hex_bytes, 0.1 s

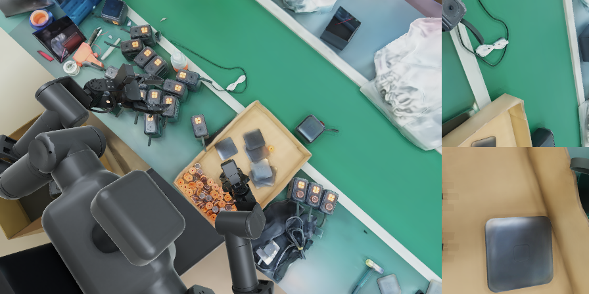R 34 1179 76, -21 88 42, 90 1 43, 38. L -182 989 328, 79 59 19, 32 -12 -94, 90. Camera 1209, 0 99 15, 100 0 0

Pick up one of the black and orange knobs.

8027FD807800800800AC880A84383978F7C97468AF
